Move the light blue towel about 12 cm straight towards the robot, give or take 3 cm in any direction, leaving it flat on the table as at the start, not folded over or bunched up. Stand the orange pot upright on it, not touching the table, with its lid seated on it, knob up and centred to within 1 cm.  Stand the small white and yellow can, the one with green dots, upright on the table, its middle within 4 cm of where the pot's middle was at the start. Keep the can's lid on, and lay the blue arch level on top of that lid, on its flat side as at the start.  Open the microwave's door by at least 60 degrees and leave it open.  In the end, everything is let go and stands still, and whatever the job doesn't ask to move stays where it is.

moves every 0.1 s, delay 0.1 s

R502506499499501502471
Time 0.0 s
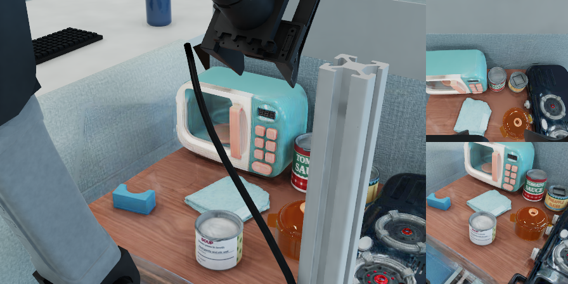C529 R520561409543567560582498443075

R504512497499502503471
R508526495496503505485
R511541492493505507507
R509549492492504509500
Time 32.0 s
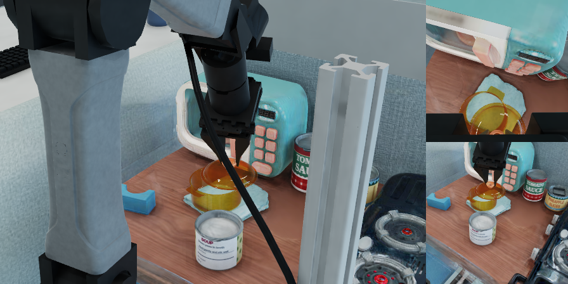C529 R509603425512588546597501474021

R501498501
R501498502
R501498502
R501498502
R501498502
R501498502
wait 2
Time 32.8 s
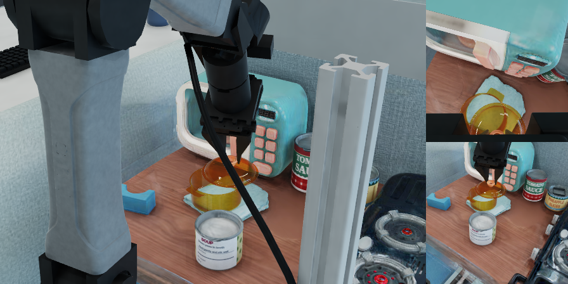C529 R509602425512587547597501474021

R500502498
R499503498
R499503498
R499503498
R499502498
R499502498
R499502498
R500502498
R495504502
R490506507
R485507511
R484509514
R484507516
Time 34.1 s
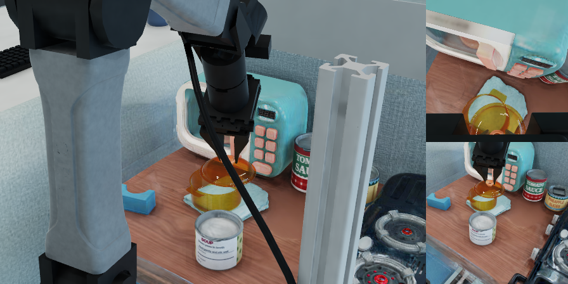C529 R507603426511588547597501475021

R490504515501503499500
R497505512502504498500
R501506509502504497500
R503508508502503497500
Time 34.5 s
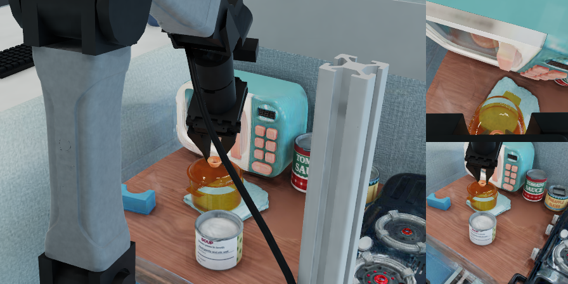C529 R503604429508588546597503476021

R503510506501503497500
R502512504501503497500
R502513503500503497500
R501514501500503498500
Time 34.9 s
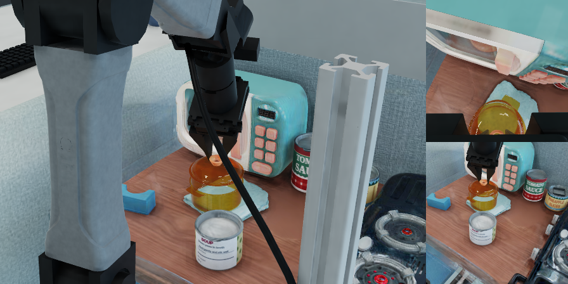C529 R504605430510587548597502476021

R501516499499503498500
R500515498499502499500
R500514497498502499500
R500513497498502499500
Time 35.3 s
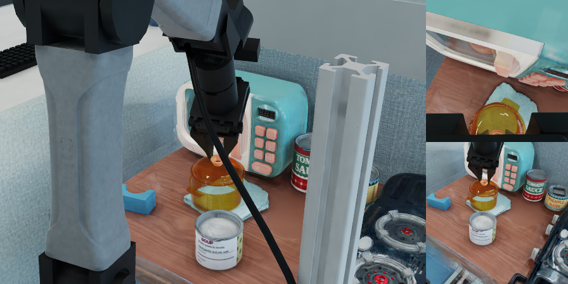C529 R504605431510587548597502476021

R500512497498502499500
R500512497499502499500
R500510497499502498500
R500507498
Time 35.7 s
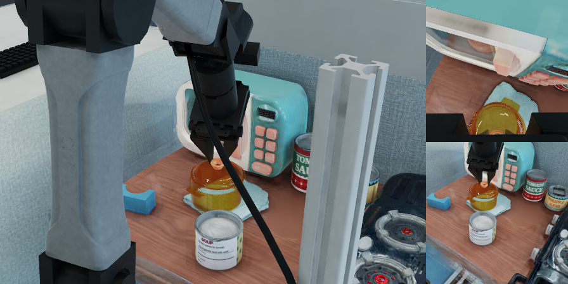C529 R504607430510587548597502475021

R500502501
R499500502
hold
hold
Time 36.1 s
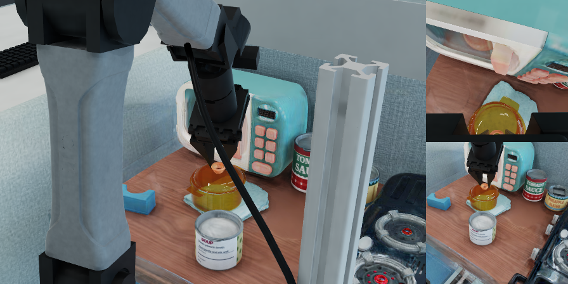C529 R505608430513587547597500474021

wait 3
R500501500
R500502500
R503502500
R507503501
R511503501
R515503502
R513503503
R516503503
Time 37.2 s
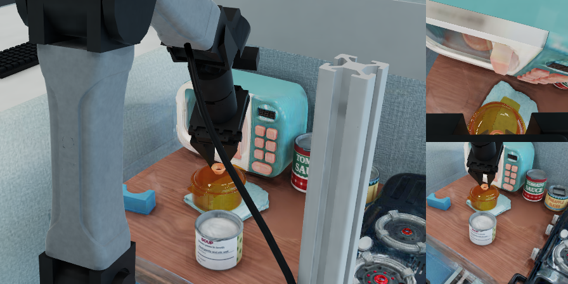C529 R505609430513587547596500474021

R517503502
R517503501
R514503500
R513503500
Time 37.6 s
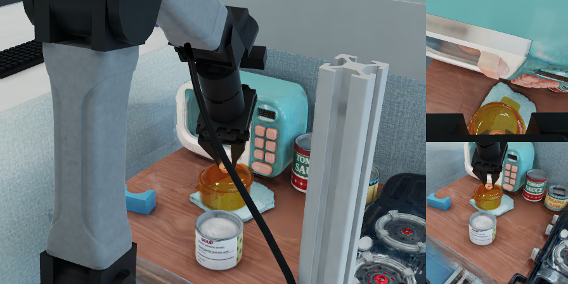C529 R508609431514587548596499473021

R514503500
R514503500
R511503499
R508503498498498502500
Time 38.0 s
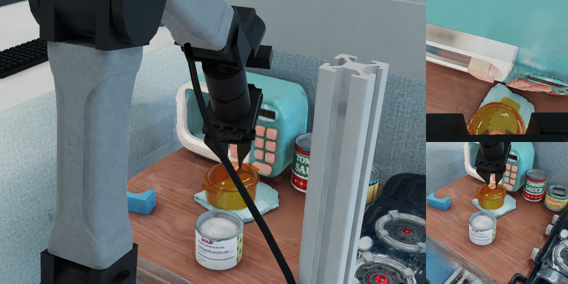C529 R511609432515586548596499473021

R506503498498498502500
R506503498498499502500
R506503497498499502500
R505502497498498502500
R505502497498498502500
R504503497498499502500
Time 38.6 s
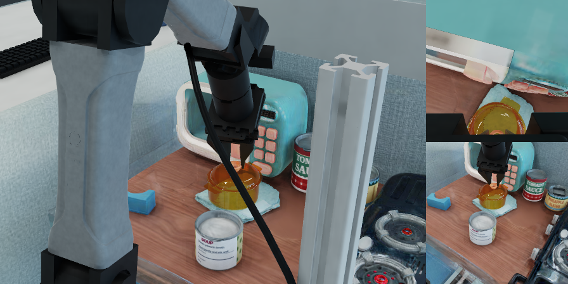C529 R512609432515586548596499473021

R502503496498499502500
R501503496498499502500
R500503496498499502500
R500503496
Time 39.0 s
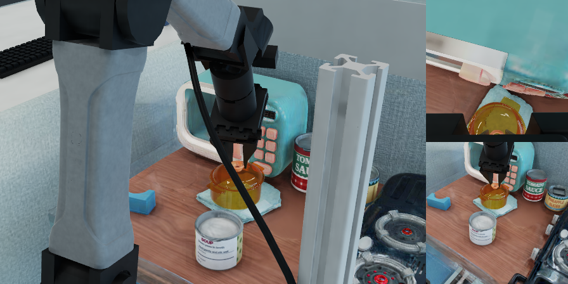C529 R512609432514586549596500473021

R499503496
R499503496
R499503496
R499501497
R498499499
R498499499498500501522
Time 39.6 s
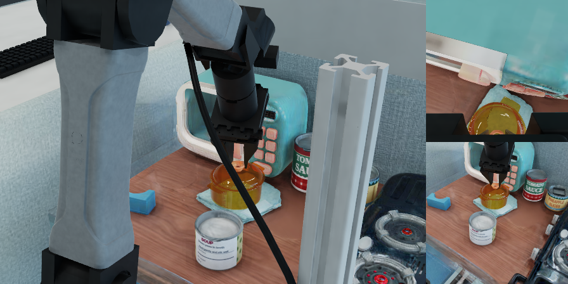C529 R513609432513586549597500474021

R498499498498500501522
R498499498499500500515
R499497499
R500497499
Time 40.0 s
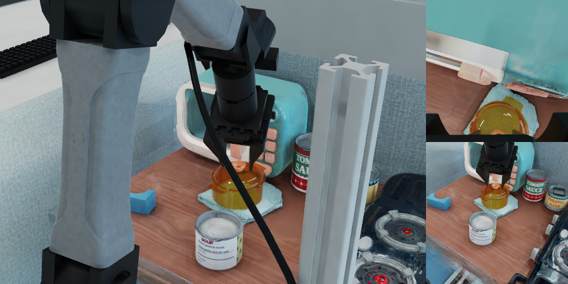C529 R512609432512587547597501475043

R500497499
R499497499
R499489499
R499482499
R497476488499502500500
R495469480501504499500
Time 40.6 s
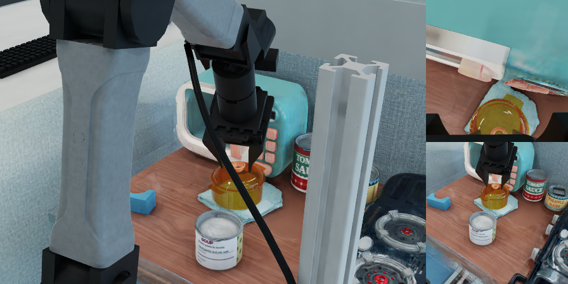C529 R511609431510589545597502475043

R493470471502506498500
R492474463503508498500
R490487455501510499500
R494496464499509500500
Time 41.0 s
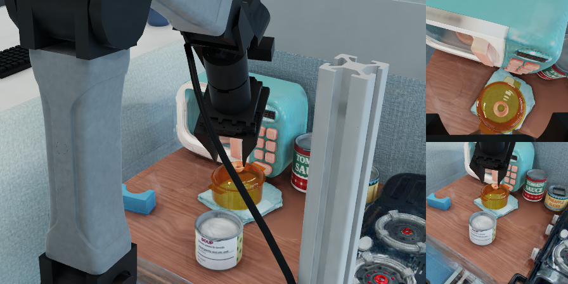C529 R508602422512589545596501472043

R494497465499509500532
R494495465501509499532
R491493457501510499520
R494493467501509498500
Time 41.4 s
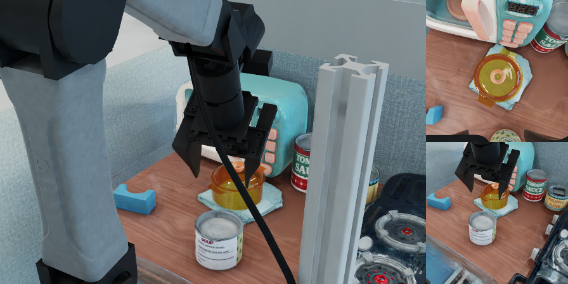C529 R505603410513590541594502466075

R494494468501509498500
R494497467501509499500
R492498460500510500500
R494497466500509499500
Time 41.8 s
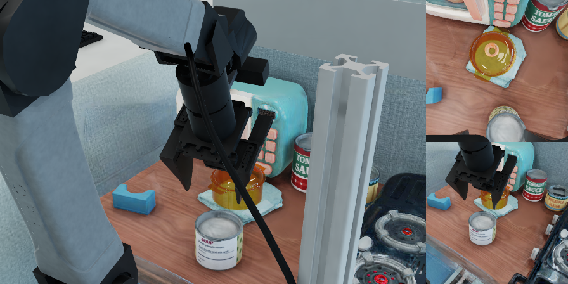C529 R502602400516591539592501461075

R495503475500508499500
R496509481500508499500
R497512483500508500500
R499510486501508499500
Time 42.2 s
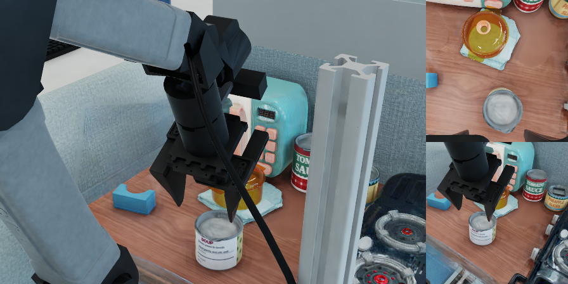C529 R500603391517592536590501456075

R501505491503507498500
R503502495504506497500
R504503498504505497500
R505505501504505497500
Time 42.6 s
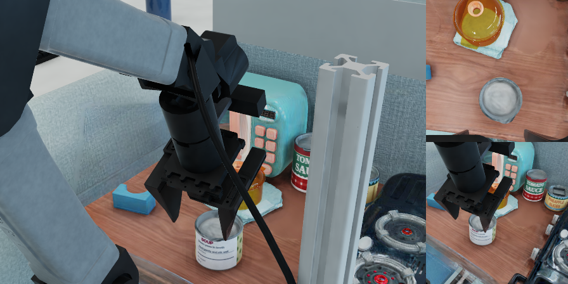C529 R498606387517593533588501453075

R505507502504505497500
R506506505505505497500
R507503507505504496500
R508501508506504496500
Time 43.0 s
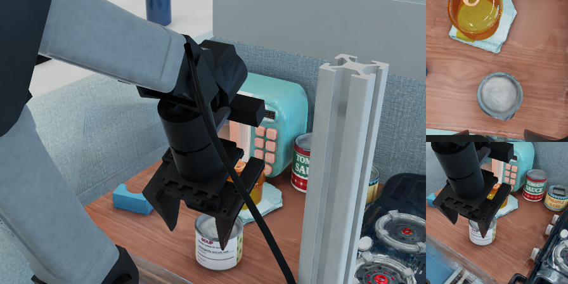C529 R497608386516593532587501451075

R507500508505504496500
R507500507505504497500
R506500506505503497500
R506500506505503497500
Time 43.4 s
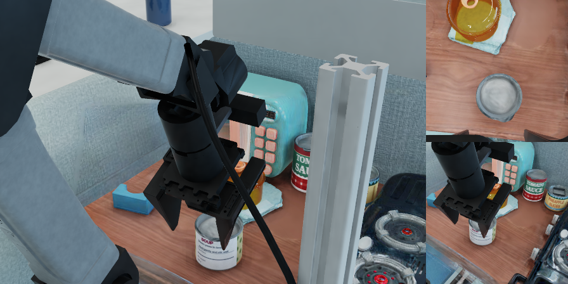C529 R498608386517593532587501451075

R505500506504503497500
R505498505504502497500
R504497505503501498500
R502497503
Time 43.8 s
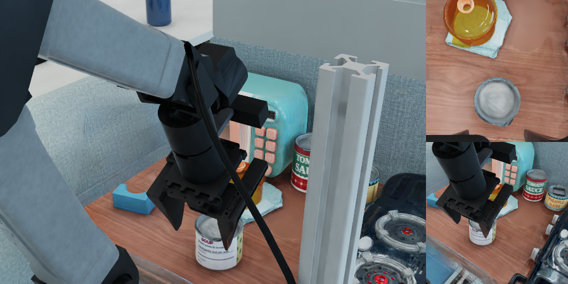C529 R499609387520592534586501449075

hold
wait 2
R501505502
R503510504
R506517509
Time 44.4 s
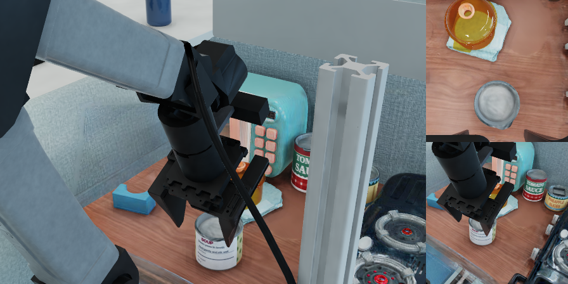C529 R500609388521591536586501448075

R508524512
R509522516
R511517519
R511510519
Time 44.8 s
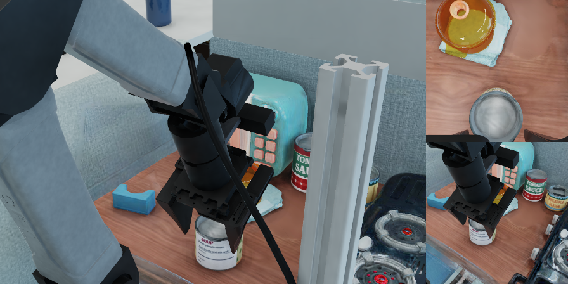C529 R502614391520592534586501448075

R511505520
R510499517503500498500
R509496516503500498500
R507495513
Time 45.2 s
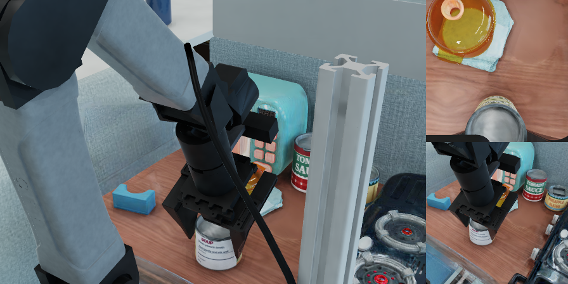C529 R503618393520592534585501448075

R506495511
R505496510
R505496509
R504497507
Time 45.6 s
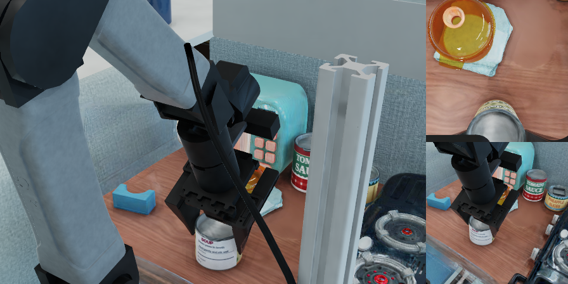C529 R504617395521592535585501448075

R502499504
R500500501500500500493
R499501499499500500493
R499500500500500500487
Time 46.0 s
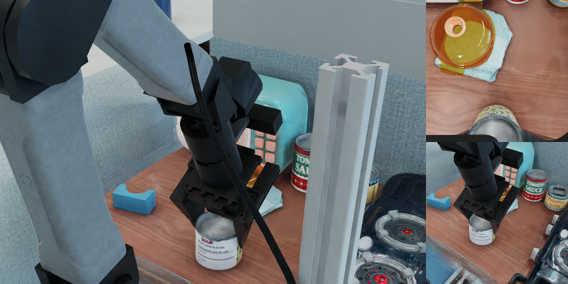C529 R505617396521591535585501448067

R499500499500500500487
R500500499500500500487
R500500499500500500487
R499500499500499500493
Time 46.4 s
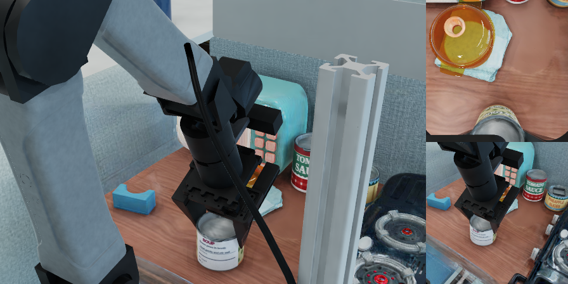C529 R505617396521591535585501448063

R499500500500499500493
R499493499500499500493
R500486499
R507479501500503500490
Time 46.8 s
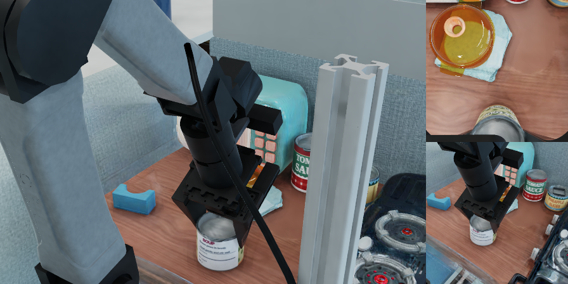C529 R505616396521591535585501448063

R513474503500506500490
R526479506500513500490
R534489505499518501490
R526500500497516503490
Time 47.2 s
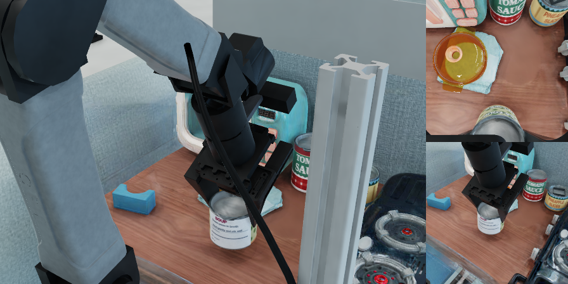C529 R511609401525589537581501442063

R526505499496517504490
R528504501496519503490
R527501503497517502490
R528500504498517502490
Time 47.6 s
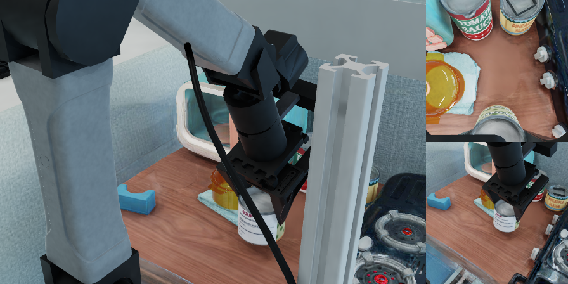C529 R522610403530591530570501429063

R523501502498515502490
R522503501498515503490
R513503497498511503490
R507508495497508503490
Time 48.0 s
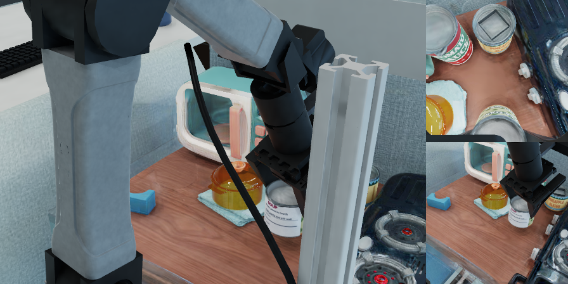C529 R531609406535590527559501419063

R504511495497506503490
R504514496497505503490
R505512497498505502490
R506508498499505501490
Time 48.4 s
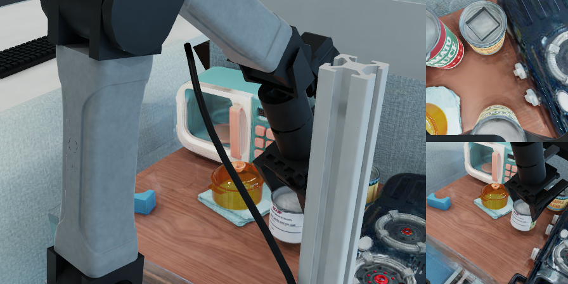C529 R532612405534591523555501416063

R506507500500504500490
R506507501
R506509502
R505508501
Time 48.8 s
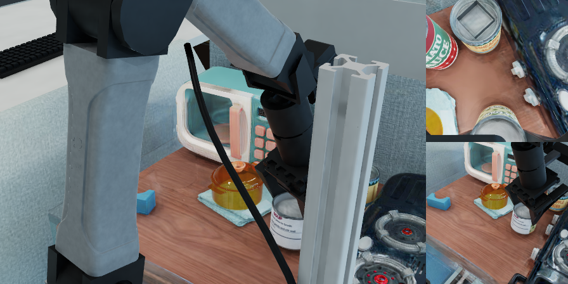C529 R532614405534592521553500415063

R504506500
R502505498
R502505498
R501505497
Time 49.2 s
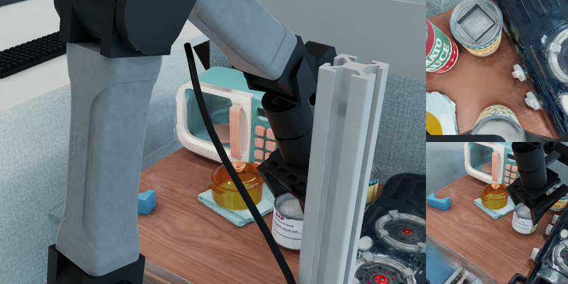C529 R533615406535591522553500415063

R501505497
R500505497
R499504497
R498503497
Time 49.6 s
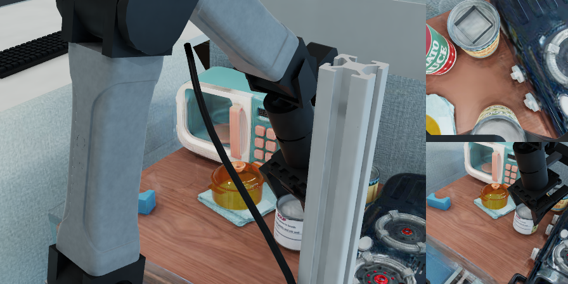C529 R534615406535591522552501414063

R498503498
R498502498
R498502498
R498502498
R498502498
R499501499
hold
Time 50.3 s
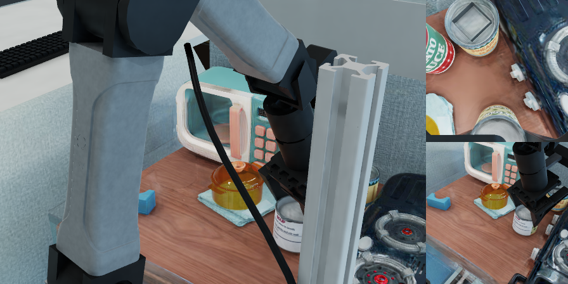C529 R534616405534591521551500414063

hold
hold
R500500500500500500514
R500500500500500500512
R500500500500500500510
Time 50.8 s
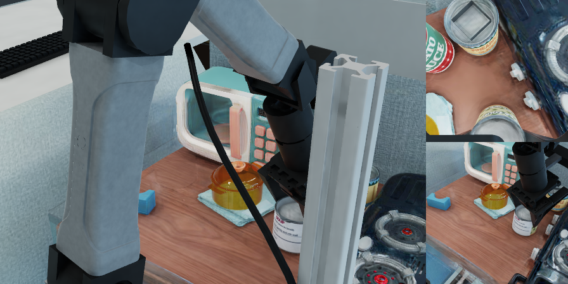C529 R534616405534592521551500414070

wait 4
R498492499
R495485497
R488469489500497500500
R481454481500494500500
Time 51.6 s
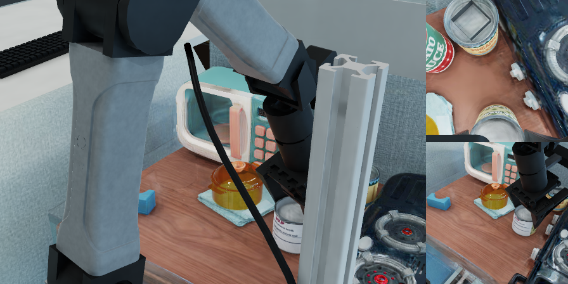C529 R533616405534592521551500414075

R471449479500489500500
R462457478499484501500
R466478481497486504500
R458498489495485506500
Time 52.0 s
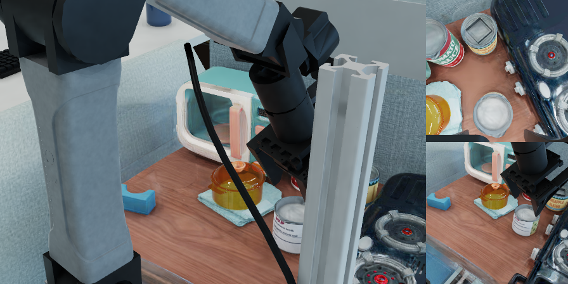C529 R530602400538589525555500416075

R450507502495483507500
R441508510497481506500
R455501509499485505500
R460498509501487503500
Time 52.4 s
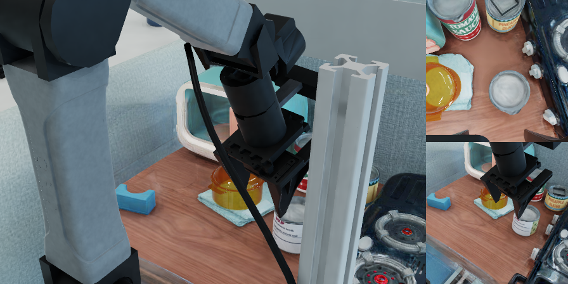C529 R517605401531592524566497425075

R460498511501488503500
R451501514501486503500
R458500513501488503500
R460501512502490503500
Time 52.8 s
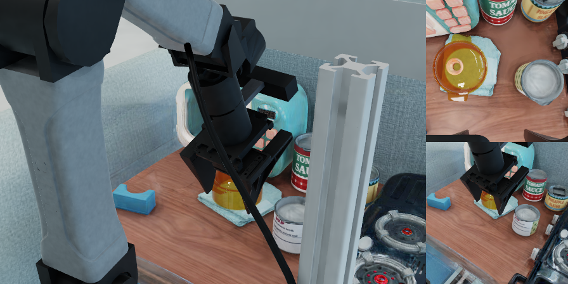C529 R506607404525593526576497435075

R461501512502490502500
R454503515501488502500
R463502514502490502500
R465503514502491501500
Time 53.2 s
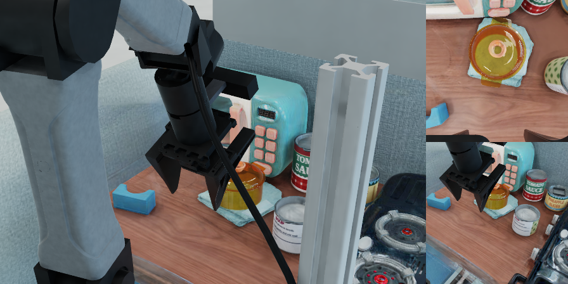C529 R494608408520594528583499444075

R465506514501490501500
R458509516499488501500
R464508513499490501500
R471504513500493501500
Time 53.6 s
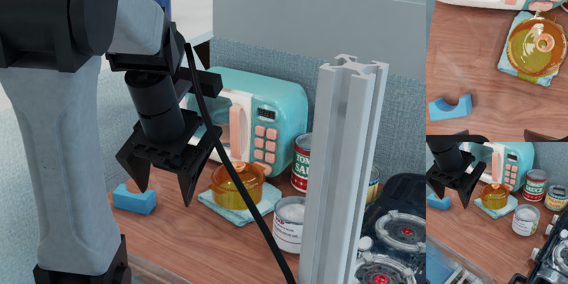C529 R483611412516595529589499454075

R477499515503494500500
R478497517503494500500
R479496518504494500500
R482495518504495500500
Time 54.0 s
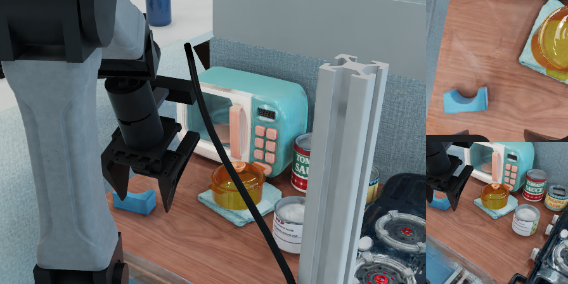C529 R476614412513595527592498460075

R485493518505496500500
R489491517505497500500
R489491517505497500500
R489492516504497500500
